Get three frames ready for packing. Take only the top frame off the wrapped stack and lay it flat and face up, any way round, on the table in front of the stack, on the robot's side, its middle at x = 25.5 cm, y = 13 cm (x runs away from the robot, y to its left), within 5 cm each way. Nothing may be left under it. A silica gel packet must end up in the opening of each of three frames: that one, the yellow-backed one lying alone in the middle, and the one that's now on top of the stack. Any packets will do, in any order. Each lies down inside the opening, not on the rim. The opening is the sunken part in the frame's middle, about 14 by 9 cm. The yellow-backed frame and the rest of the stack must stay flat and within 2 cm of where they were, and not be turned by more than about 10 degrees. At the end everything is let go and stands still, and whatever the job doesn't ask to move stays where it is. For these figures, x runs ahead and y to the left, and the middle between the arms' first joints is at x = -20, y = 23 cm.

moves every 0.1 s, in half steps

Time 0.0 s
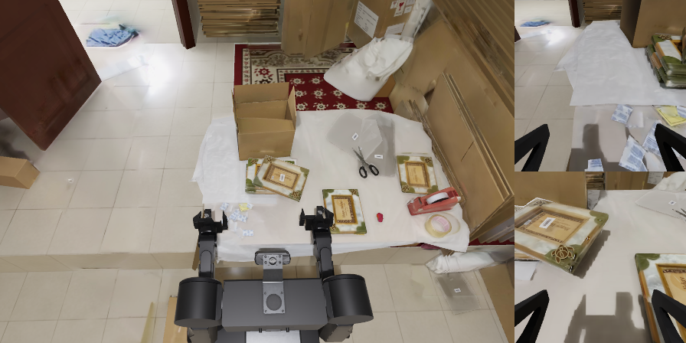C556 R566809405497534594600499504099e579810286 L450810403498535594600500502099e443809282

R496494520488508503495 L512506503488506503491
R490488537475514505495 L521508506477514507491
R473462563479516510490 L528496515477520509484
R466458571479516512493 L526492519475518509489
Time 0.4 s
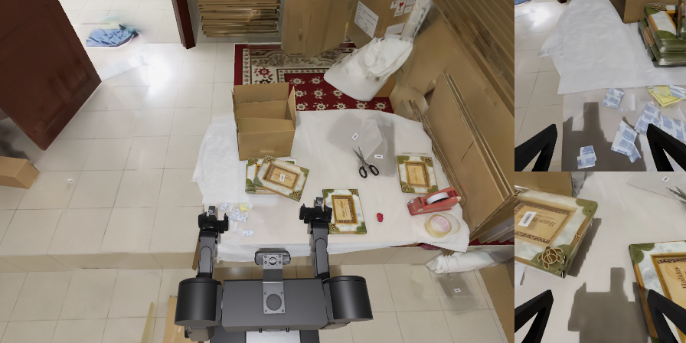C556 R566808411506551586600501492089e574810297 L455814403504552585600504493081e441809287

R467474563475516511490 L526498517475518509484
R469482559471516509493e469482609 L532500516475520509490
R469484559471516511500e479474610 L526506515473520511484
R471482559473514507500 L526506517473520509490
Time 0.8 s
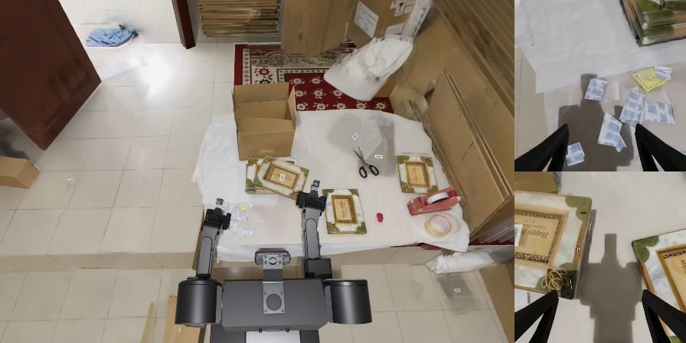C556 R564805421515569571597503476081e568807318 L461816405511570571597507478059e437807298

R471486559475514507500 L526506517471518509484
R463492560477510507500 L526508515471518509490
R466498569483508506500e488456589 L528508515473520509495
R472504571485506504500e496452584 L524512515471518511500
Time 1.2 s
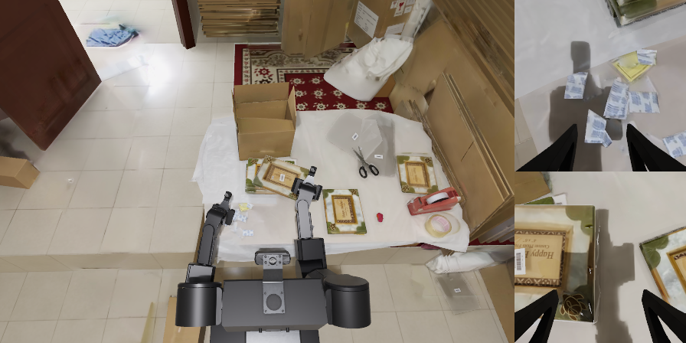C556 R559803432517579559594504467081e563800335 L467818406515585551593506463046e436804311

R472514569484502502500 L520514514471518511500
R481518564484506502500 L520512514473518509500e480470566
R479516542488504503500 L511510509483510506500e477474546
R477524524492502503500 L501518508487508509500
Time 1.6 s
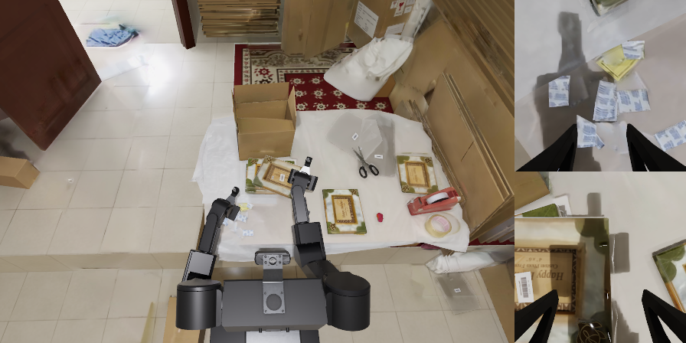C556 R556806442519583552593501464081e562792346 L472820408515592535588503453046e434800322

R484534514e506488515 L504526502485508506500
R488534513496500504500e514488516 L509526505485508504500
R496510514 L506510505492504501500e477480524
R505494511 L504510504e472480519
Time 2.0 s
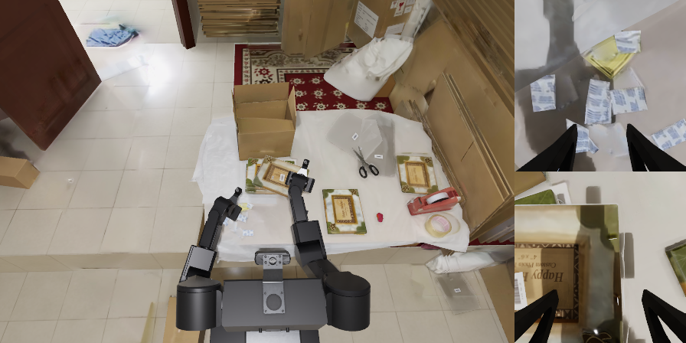C556 R555813443518585549593502463081e562791347 L474824408516595527586500449046e432798325

R501488510 L490516503499504506500
R499488510 L492518501
R499490508e519488514 L500514502496502502500
R499488508e522486515 L500512502e478482516
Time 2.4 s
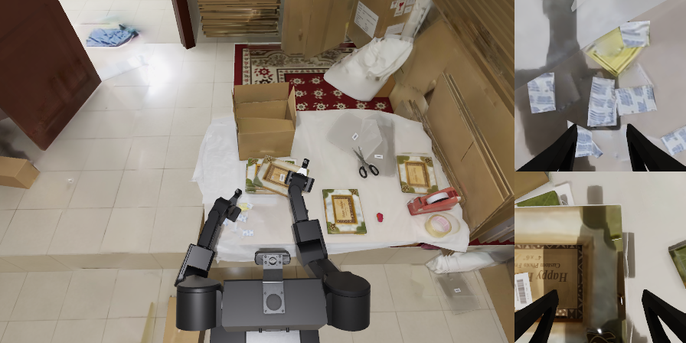C556 R554812444517585550593503463081e563791348 L473828408515596525586500449046e430796326

R507490507 L500512504e474478517
R502496502 L487510505499504506500
R496502500 L492506503
R496502500 L498500504
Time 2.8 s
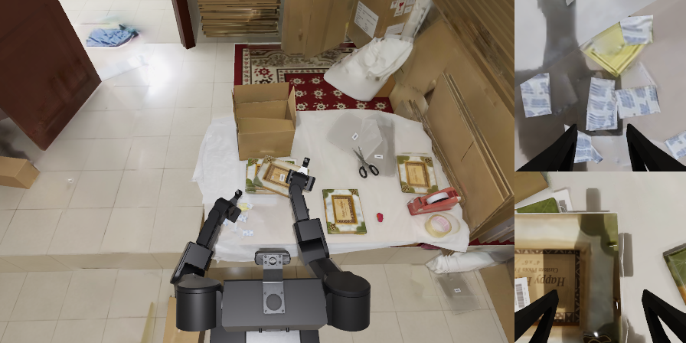C556 R555811444519584550593501463081e565790349 L473830408514596523585500448046e427794328

L498498504
L498498504
L498498504
hold
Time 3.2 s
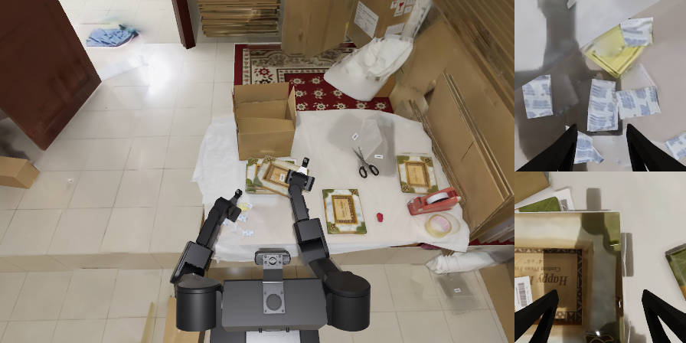C556 R554811444518584550593502463081e565790349 L473829408514596523585500448046e427794328

hold
hold
hold
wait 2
R498506502 L500504498500494500500
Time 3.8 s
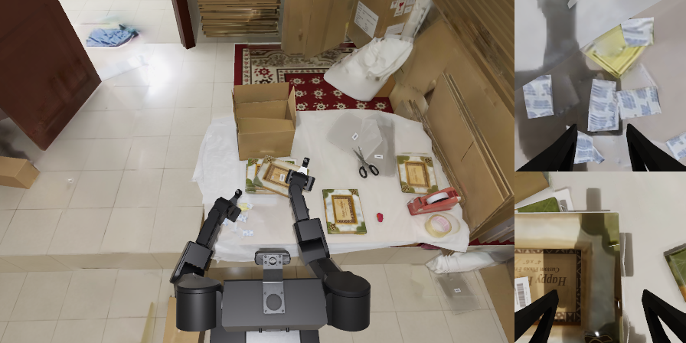C556 R555811444518584550593502463081e565790349 L473829408514596524585500448046e427794329

R496510504502500502500 L500510496500488500500
R494520501 L503516494500492500500
R496526498 L507520493e492496501
R493530495e508502499 L507524491e488492503
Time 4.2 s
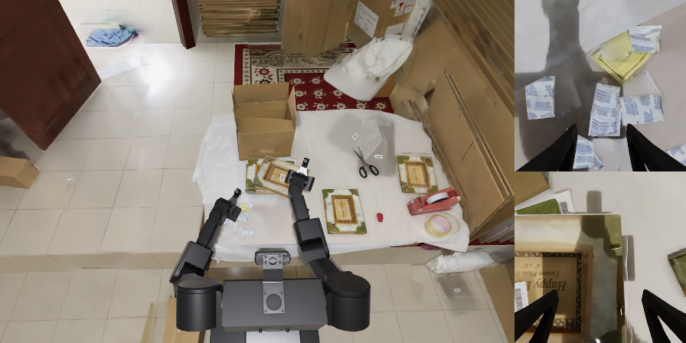C556 R554813446517584552593504463081e565790349 L473831409514596525588500452046e426794329

R495532493e510502497 L501524490
R503526494 L494514497
R505524493 L496512498
R501526492 L498512498e489492505
